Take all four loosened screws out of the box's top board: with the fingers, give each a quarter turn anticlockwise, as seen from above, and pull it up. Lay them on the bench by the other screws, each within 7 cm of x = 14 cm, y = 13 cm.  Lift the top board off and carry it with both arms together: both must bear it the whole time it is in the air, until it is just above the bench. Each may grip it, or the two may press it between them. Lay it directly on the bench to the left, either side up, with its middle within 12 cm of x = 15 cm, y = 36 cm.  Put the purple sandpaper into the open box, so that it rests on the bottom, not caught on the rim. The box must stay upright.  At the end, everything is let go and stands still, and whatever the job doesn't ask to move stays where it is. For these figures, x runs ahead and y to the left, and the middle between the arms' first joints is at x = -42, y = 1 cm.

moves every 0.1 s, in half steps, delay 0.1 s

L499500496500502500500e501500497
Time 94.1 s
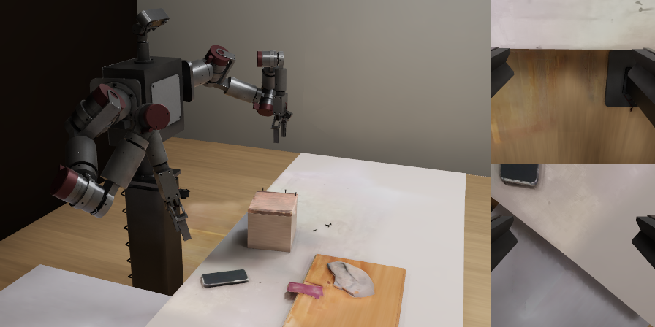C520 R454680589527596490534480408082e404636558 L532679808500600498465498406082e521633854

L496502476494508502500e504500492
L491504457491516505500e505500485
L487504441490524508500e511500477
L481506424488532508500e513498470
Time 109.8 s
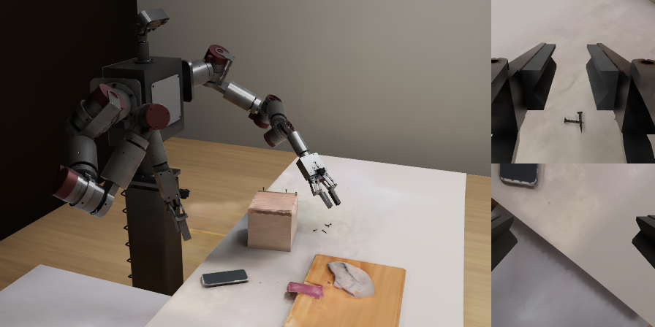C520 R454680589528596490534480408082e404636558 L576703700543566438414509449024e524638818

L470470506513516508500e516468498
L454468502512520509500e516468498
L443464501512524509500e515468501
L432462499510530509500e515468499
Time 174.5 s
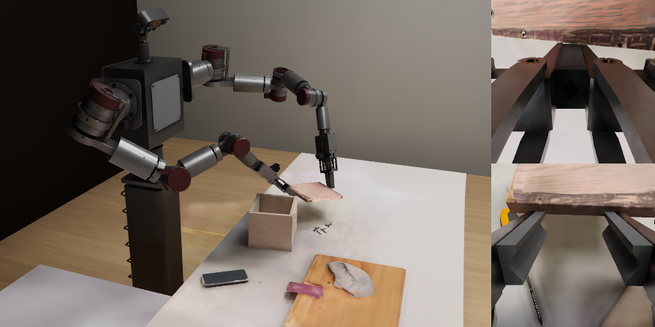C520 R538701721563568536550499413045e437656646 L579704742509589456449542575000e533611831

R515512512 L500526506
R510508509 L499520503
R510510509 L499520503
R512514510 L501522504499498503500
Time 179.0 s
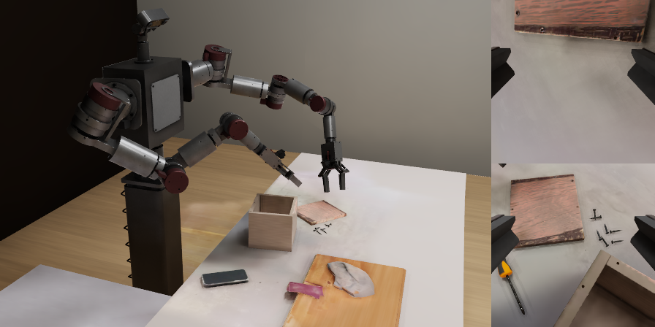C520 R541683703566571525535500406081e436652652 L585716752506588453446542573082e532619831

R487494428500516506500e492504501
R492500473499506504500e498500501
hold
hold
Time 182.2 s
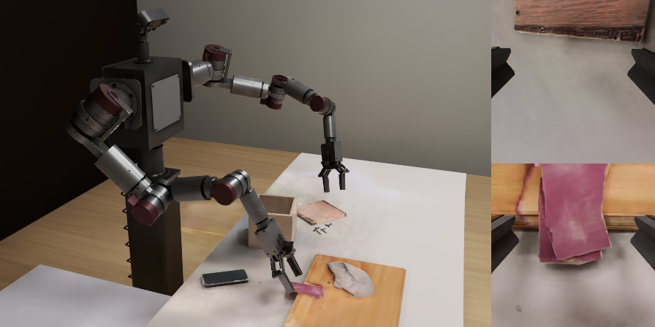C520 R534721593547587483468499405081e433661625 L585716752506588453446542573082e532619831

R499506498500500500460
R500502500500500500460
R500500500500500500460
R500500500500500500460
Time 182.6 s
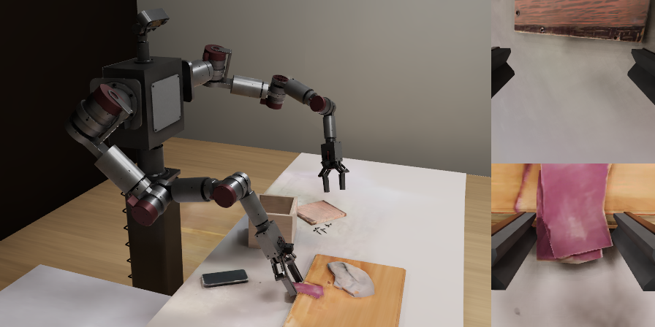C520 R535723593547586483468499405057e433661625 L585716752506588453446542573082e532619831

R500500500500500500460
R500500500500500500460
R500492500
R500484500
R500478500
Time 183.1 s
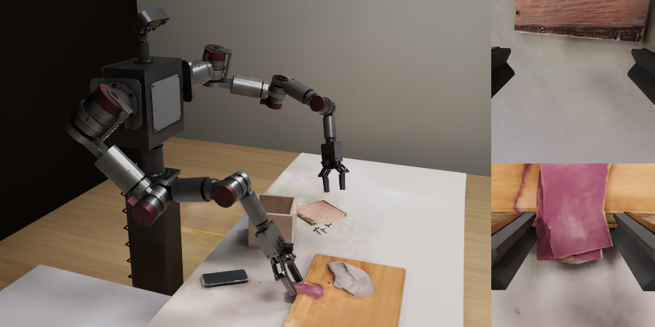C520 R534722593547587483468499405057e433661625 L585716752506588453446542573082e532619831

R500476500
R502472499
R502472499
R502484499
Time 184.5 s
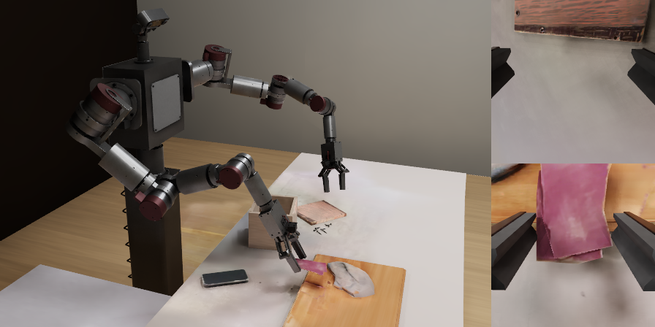C520 R539709612549587494470511405057e438657627 L585716752506588453446542573082e532619831

R500408732529484504490e539460531
R471412727525482510490e541456532
R446420704518482515490e539454531
R427434670510484517490e534454528
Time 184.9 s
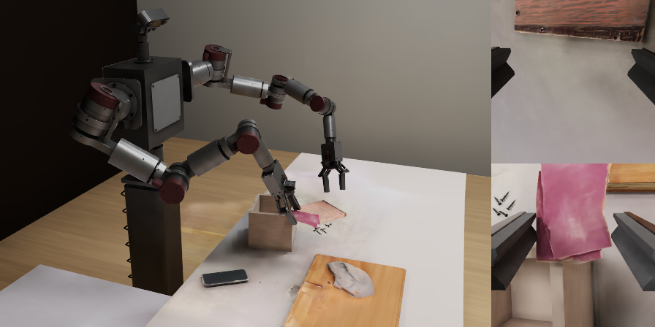C520 R536692659543589517478529407057e446649633 L585716752506588453446542573082e532619831

R419448631504486516490e528458526
R423464593497488516490e522464520
R438476558494492513490e519470517
R464484530496496506490e510484509
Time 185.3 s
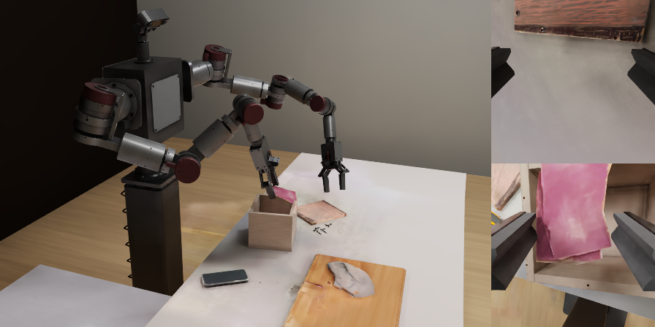C520 R520683684529593522481528406057e451641638 L585716752506588453446542573082e532619831

R487494511e503494503
hold
hold
hold
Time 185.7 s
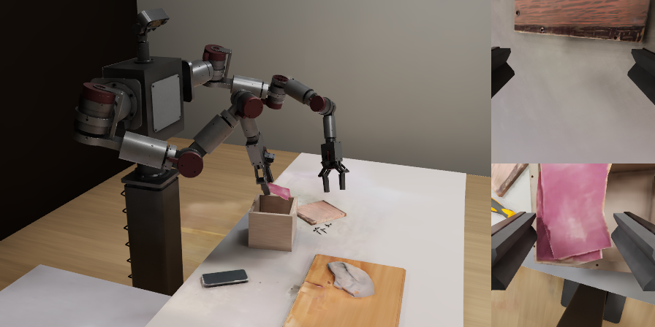C520 R517682687527594521482527405057e452639639 L585716752506588453446542573082e532619831

hold
R500512500498500501490
R500524500496500501490
R499518498
R499518498497500503490
R499526498495500504490
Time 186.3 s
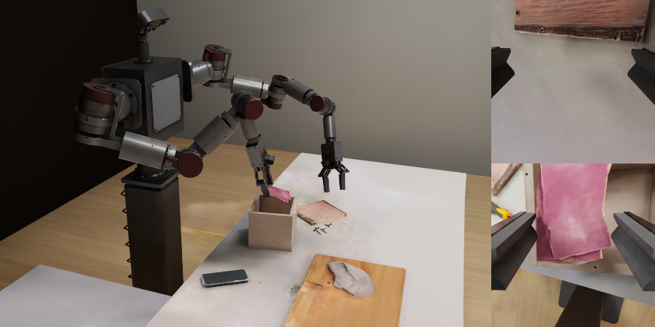C520 R516685686526595519482524405057e452639640 L585716752506588453446542573082e532619831

R500520500494500502490
R500520500
R500526500496498501490
R500522500e494504513
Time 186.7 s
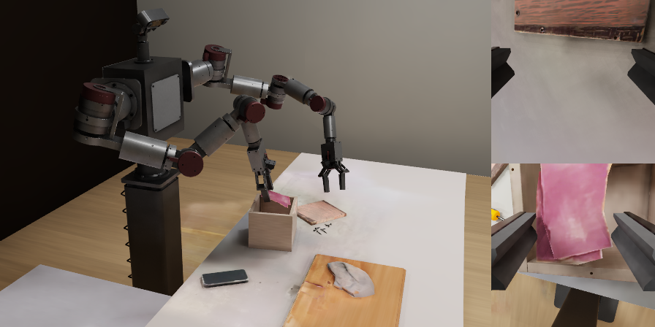C520 R517690686525596516481521404057e452640641 L585716752506588453446542573082e532619831

R500520500499500503490e494504513
R500526500499500504490
R500522500
R500522500499500503490
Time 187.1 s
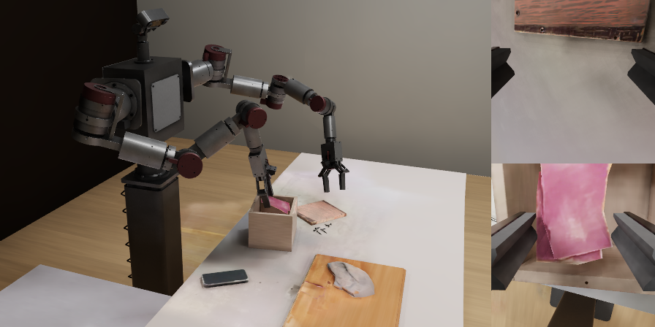C520 R517695686523596515481519404057e451641642 L585716752506588453446542573082e532619831

R500526500499500504490
R500520500
R500520500
R500526500499498503490
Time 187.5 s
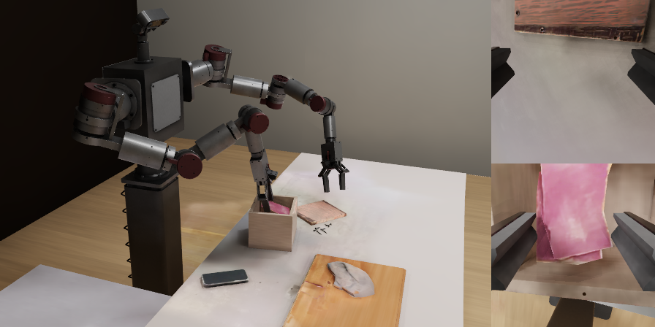C520 R517699686521597515481519404057e450641642 L585716752506588453446542573082e532619831

R500524500
R502520499501500502490
R499526498501500504490
R499522498
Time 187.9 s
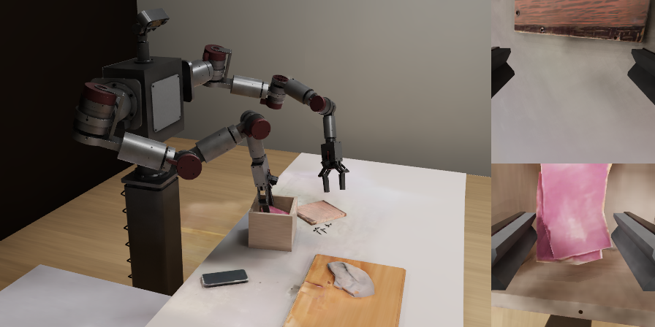C520 R517704686519597515481518404057e450642642 L585716752506588453446542573082e532619831

R500522500499498503490
R500526500
R500520500499500503490
R500522500
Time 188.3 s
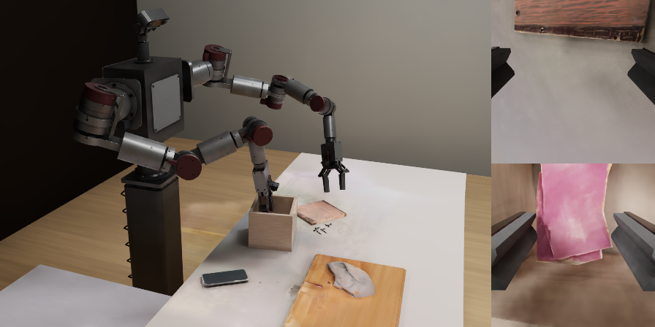C520 R517709685517598514481517403057e450642642 L585716752506588453446542573082e532619831

R503524501501498504490
R500520500
R502518499
R502522499499500503490
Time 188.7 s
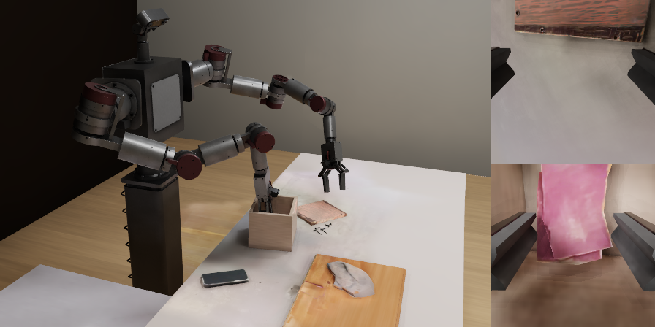C520 R517714685514598514481517403057e450642643 L585716752506588453446542573082e532619831

R500514500499500503514e500494511
R500502500500500500510
R498500501500500500508
hold
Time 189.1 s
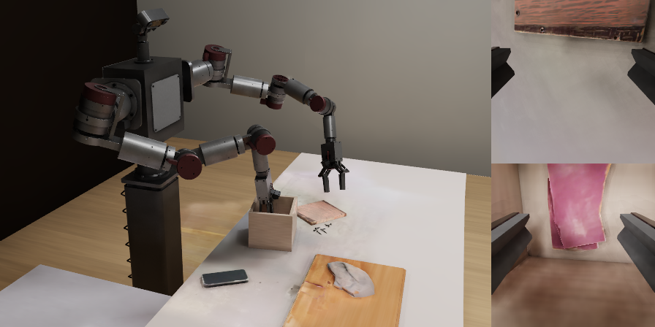C520 R517716685514598514481517403065e450641644 L585716752506588453446542573082e532619831

hold
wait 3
R500488500
R500476500501500497500
R501480502
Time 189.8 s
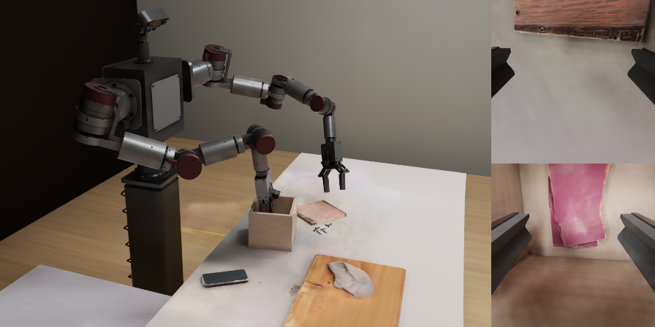C520 R517715686514598514482517403065e449641644 L585716752506588453446542573082e532619831

R500480500499500496500
R498476501
R500480500501502497500
R500478500501502497494
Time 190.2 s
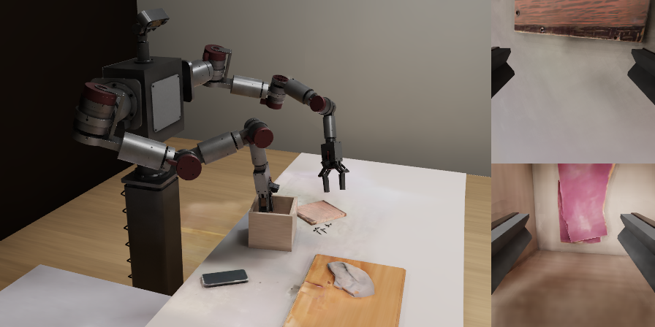C520 R517710686516598514482517403065e449642644 L585716752506588453446542573082e532619831

R498476501499500498494
R500478500501500496500
R500478500
R500476500499502498500
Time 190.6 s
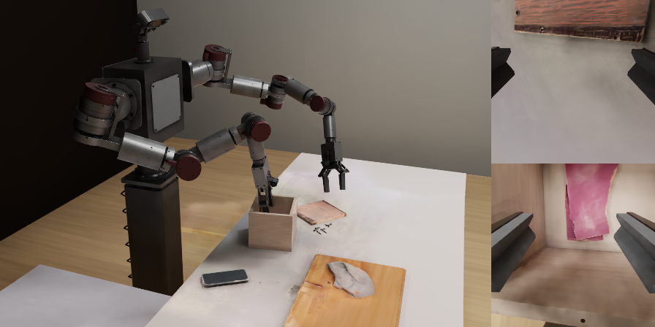C520 R517705687519597515482518403061e449642644 L585716752506588453446542573082e532619831

R500480500
R500478500501500496500
R500474500
R498482501
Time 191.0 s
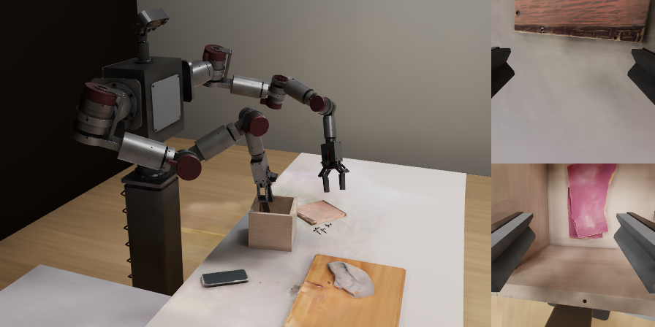C520 R517700687521597515482518403061e449642644 L585716752506588453446542573082e532619831

R501478502501502497500
R501472502
R500480500499500498500
R500480500499500496512
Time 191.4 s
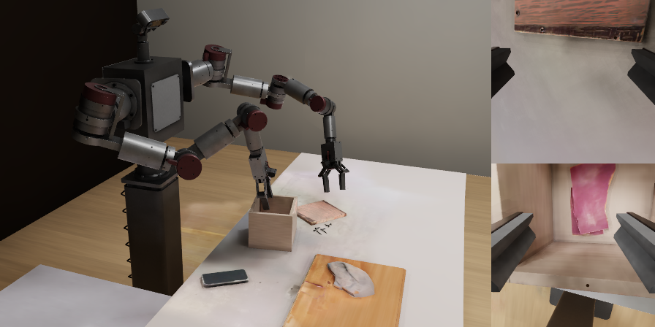C520 R516696687522596515481519404061e450641644 L585716752506588453446542573082e532619831

R498474501501500496512
R500478500501500497509
R500480500501502497511
R500474500501502496510
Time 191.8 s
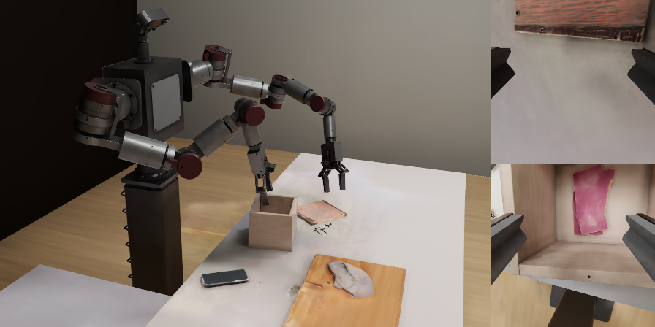C520 R516692686524596515482520404073e450640644 L585716752506588453446542573082e532619831

R500480500499500498507
R500492500
hold
hold
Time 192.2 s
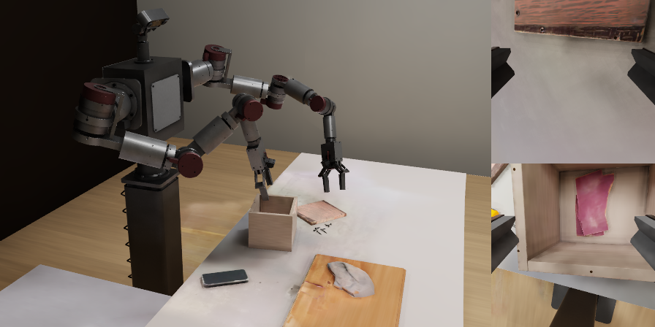C520 R516688686526595515482520404081e451640644 L585716752506588453446542573082e532619831

hold
hold
hold
hold
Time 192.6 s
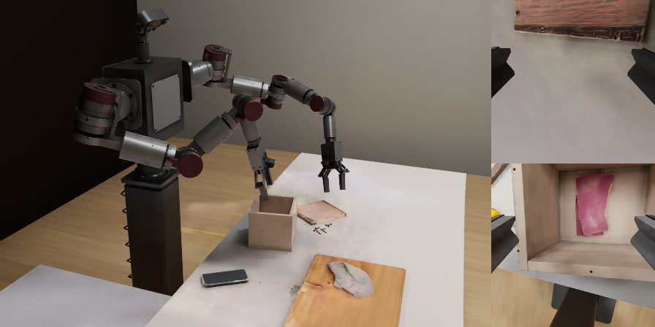C520 R516688686526595515482520404081e451640644 L585716752506588453446542573082e532619831

hold
hold
hold
hold
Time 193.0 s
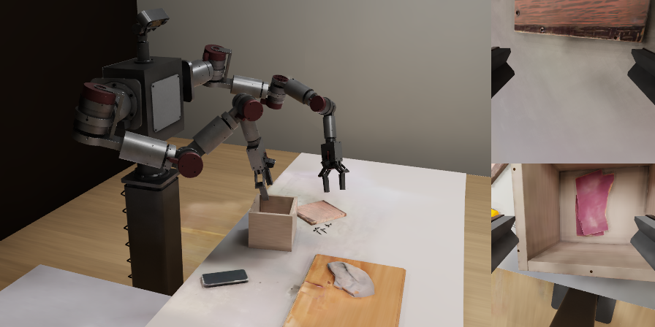C520 R516688686526595515482520404081e451640644 L585716752506588453446542573082e532619831

hold
hold
hold
hold
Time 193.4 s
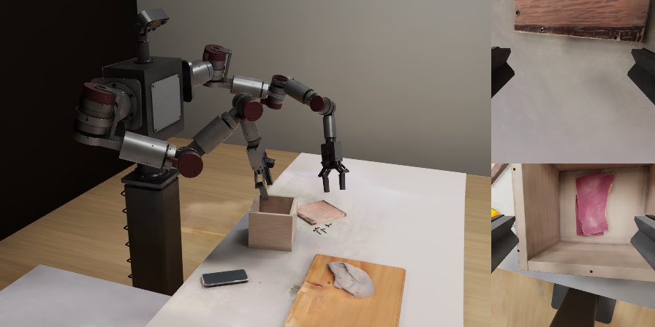C520 R516688686526595515482520404081e451640644 L585716752506588453446542573082e532619831

done
